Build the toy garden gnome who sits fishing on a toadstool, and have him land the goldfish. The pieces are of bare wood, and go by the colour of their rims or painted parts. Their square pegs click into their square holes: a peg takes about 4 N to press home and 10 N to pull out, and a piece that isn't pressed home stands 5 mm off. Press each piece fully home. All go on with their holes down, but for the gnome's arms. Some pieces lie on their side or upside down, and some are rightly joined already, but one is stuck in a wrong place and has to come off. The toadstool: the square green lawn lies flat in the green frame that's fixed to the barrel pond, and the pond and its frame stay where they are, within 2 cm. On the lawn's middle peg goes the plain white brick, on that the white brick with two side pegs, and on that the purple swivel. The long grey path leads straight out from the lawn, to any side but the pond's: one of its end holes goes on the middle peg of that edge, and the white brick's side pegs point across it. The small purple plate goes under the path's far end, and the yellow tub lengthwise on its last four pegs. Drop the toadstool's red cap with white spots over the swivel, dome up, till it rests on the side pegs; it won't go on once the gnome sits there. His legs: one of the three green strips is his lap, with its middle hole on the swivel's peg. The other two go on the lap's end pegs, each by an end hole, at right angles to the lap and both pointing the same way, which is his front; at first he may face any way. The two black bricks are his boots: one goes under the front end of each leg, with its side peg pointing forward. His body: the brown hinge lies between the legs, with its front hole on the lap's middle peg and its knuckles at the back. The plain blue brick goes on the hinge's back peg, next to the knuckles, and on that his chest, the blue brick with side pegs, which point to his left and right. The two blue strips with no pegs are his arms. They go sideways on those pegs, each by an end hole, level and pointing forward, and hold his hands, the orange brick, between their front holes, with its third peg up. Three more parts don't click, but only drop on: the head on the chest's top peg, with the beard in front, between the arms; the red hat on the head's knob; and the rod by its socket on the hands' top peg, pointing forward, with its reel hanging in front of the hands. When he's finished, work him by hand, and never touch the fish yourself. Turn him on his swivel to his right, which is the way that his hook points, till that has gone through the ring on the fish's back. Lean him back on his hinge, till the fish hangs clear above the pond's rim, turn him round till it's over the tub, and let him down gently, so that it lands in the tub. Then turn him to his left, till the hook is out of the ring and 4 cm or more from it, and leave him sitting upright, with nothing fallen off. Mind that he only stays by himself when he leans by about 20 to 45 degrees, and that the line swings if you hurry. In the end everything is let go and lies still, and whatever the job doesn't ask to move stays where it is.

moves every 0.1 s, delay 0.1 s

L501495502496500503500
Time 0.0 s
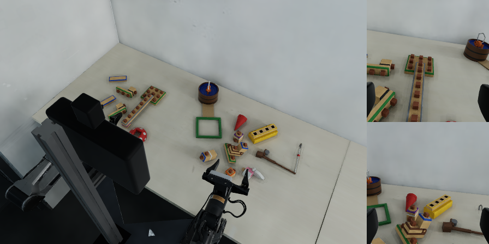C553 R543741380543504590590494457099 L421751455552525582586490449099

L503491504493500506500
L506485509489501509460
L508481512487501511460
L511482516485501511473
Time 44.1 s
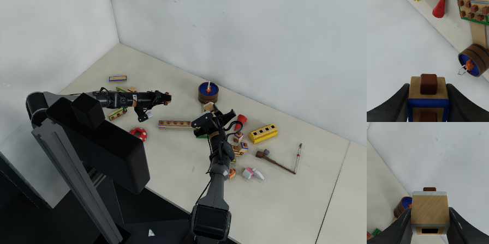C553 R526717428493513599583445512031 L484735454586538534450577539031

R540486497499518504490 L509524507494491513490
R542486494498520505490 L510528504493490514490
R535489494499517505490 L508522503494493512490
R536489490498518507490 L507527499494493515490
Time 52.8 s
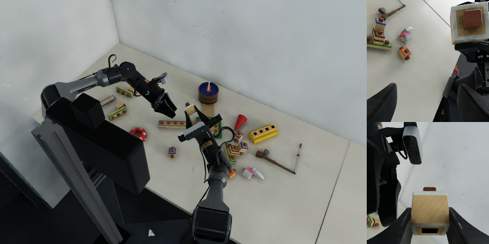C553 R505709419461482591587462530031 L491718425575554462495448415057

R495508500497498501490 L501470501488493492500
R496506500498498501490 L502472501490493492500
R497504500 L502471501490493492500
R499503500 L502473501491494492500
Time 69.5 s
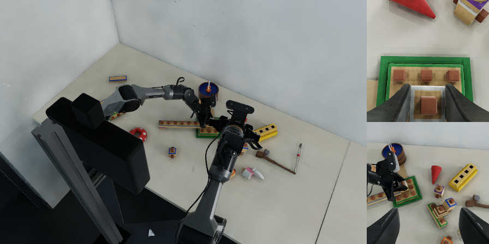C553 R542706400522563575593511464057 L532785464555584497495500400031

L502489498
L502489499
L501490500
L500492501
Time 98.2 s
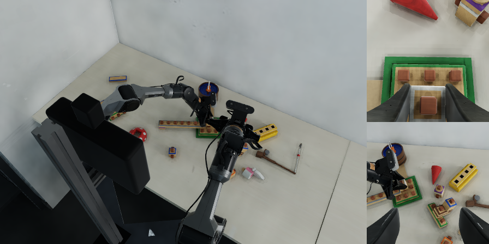C553 R542706400522563575593511464057 L532783465555584497494500400031

L500508494
L499508494
L498509497
L497509500
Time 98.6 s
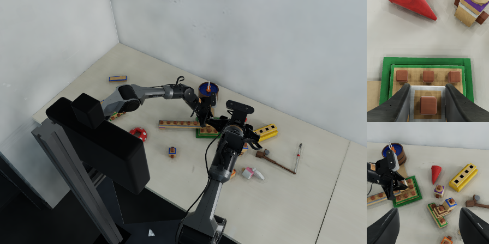C553 R542706400522563575593511464057 L532784465555584497495500400031

L497509500
L497510500
L498510499
L498510498
L498510498
L498510498
L497510498
L497509498
L498506499
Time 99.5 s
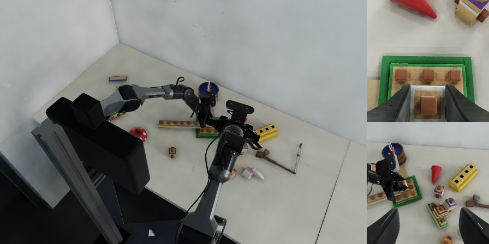C553 R542706400522563575593511464057 L532785465555584497495500400031

L498505499
L498505499
L498505499
L498504499
L498504499
L498504499
L499504499
L499504499
L499503500
L498503500
L499503500
L499503499
L499502499
L499502500
L499502500
L499502499
L499502499
L499502500
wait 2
L499502499
L500496499
L500491498
L501490498
L503488499
L503488499
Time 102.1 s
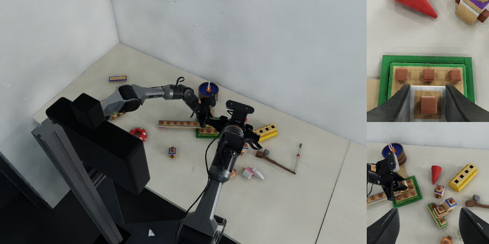C553 R542706400522563575593511464057 L532785465554584497495500400031

L504488499
L504490499
L503491500
L503491500
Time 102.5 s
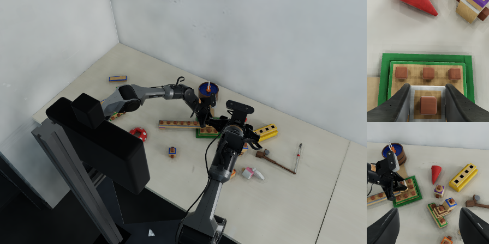C553 R542706400522563575593511464057 L531785465554584497495499400031

L503491499
L502491499
L502491499
L502491499
L502491499
L502492499
L502492499
L502492499
L502493500
L503493500
L503494501
L503494501
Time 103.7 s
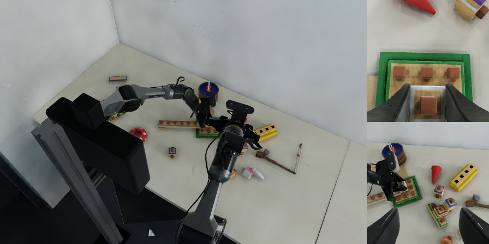C553 R542706400522563575593511464057 L531785464553585496495499400031

L503494501
L502494501
L502495501
L502495502
L502497501
L502498501
L501499501
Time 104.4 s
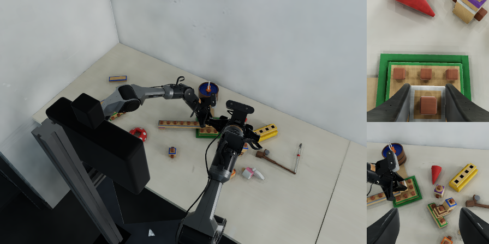C553 R542706400522563575593511464057 L531784464553585496495499400031

L501499501
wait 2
L500500500
L500501498
L500502498
L499504498
L498507499
L497509499
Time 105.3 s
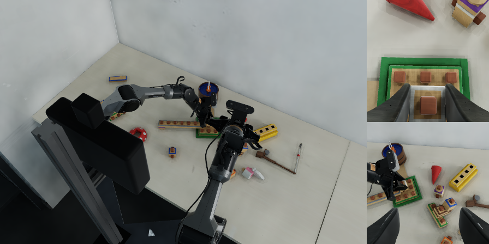C553 R542706400522563575593511464057 L532783464554584497495500400031

L498509497
L499509496
L499507496
L499507497
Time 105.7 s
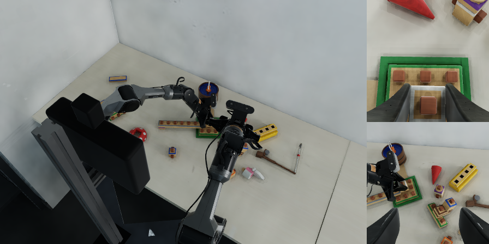C553 R542706400522563575593511464057 L532784463554584497494501400031

L497507500
L496507504
L495507505
L496507504
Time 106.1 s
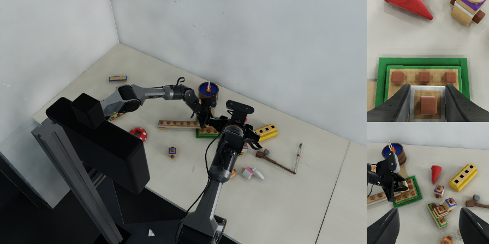C553 R542706400522563575593511464057 L532784463555584497494501400031

L496508503
L497509500
L498509497
L498510497
L497510499498499502490
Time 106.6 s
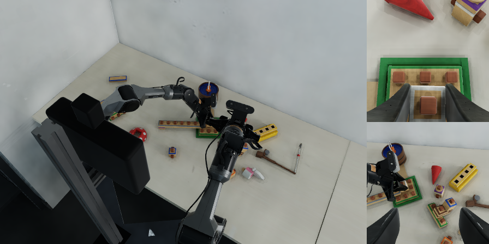C553 R542706400522563575593511464057 L532784464555584497493501400031

L497510499498499502490
L497510499
L497510499
L497510499
L498508499
L498506500
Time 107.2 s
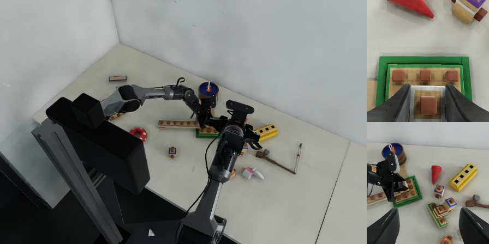C553 R542706400522563575593511464057 L532785464554584497494501400031

L498505500
L498505499
L498504500
L498504500
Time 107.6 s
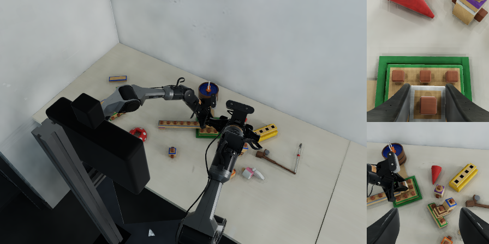C553 R542706400522563575593511464057 L532785464554584497494500400031

L498504500
L499504499
L499504499
L499504499
L499503500
L499503500
L499503500
L499503499
L499503499
L499502499
L499502500
L499502500
L499502500
L499502500
L499502499
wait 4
L499496500
L500491501
L501490500
L503488500
L503488500
L502488501
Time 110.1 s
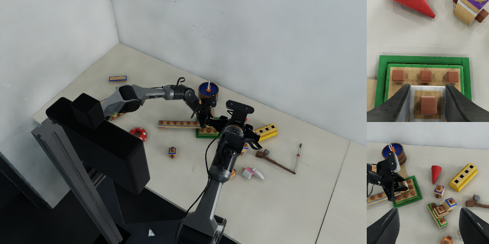C553 R542706400522563575593511464057 L532785464554584497496499400031

L501490501
L501491501
L501491501
L501491501
L500491500
L500491500
L500492500
L500492500
L501492500
L501492500
L501493501
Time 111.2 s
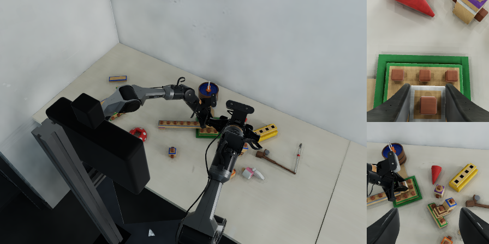C553 R542706400522563575593511464057 L532785463553585496495499400031

L502494502
L503494502
L503494501
L502494502
L502495502
L502495501
L502496501
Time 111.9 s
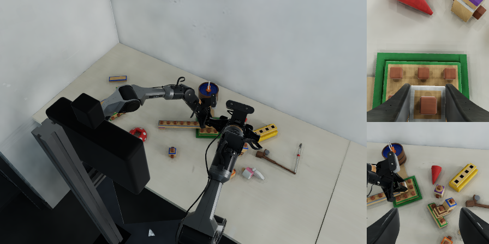C553 R542706400522563575593511464057 L531784463552585496494499400031

L502497501
L502498501
L502498501
L502499501
L502499501
L501498501
L501499501
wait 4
L500500501
L500500502
L499501502
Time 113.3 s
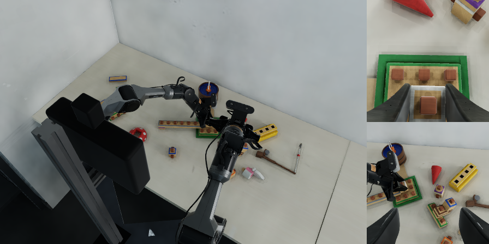C553 R542706400522563575593511464057 L531784463553585496494499400031

L499502501
L499504501
L499506500
L498507501
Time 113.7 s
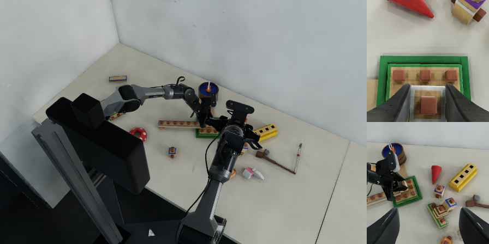C553 R542706400522563575593511464057 L532784464554584497494500400031

L497507502
L496508501
L496508500
L498509496
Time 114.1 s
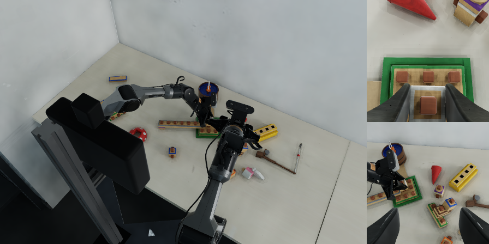C553 R542706400522563575593511464057 L532783465555584497494501400031

L499509493
L499509492
L498509493
L498510493
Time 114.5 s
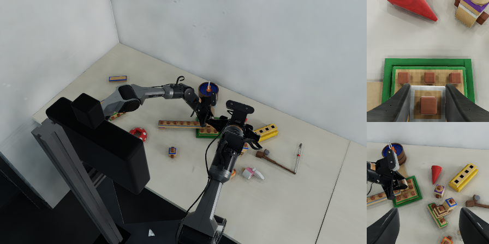C553 R542706400522563575593511464057 L532783465555584498494501400031

L496510497498500502490
L495510500
L495511500
L496511498498499502490
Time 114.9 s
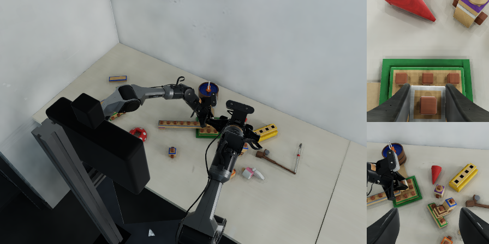C553 R542706400522563575593511464057 L532783464555583497494501400031

L496511498498499502490
L496511498498499502490
L496511498498499502490
L496510498498499502490
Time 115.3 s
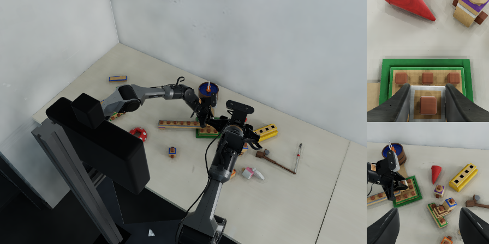C553 R542706400522563575593511464057 L532784464555583497494501400031

L497509498
L498506499
L498505499
L498505499
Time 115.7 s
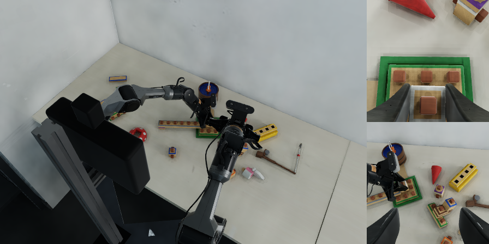C553 R542706400522563575593511464057 L532785464555584497494500400031

L498505499
L498504499
L498504499
L498504499
L499503499
L499503499
L499503499
L499503499
L499503499
L499503499
L499502500
L499502500
L499502500
L499502500
L499502499
L499502499
L499502500
L499502500
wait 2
L500496499
L500491499
L501490499
L503488499
L503488499
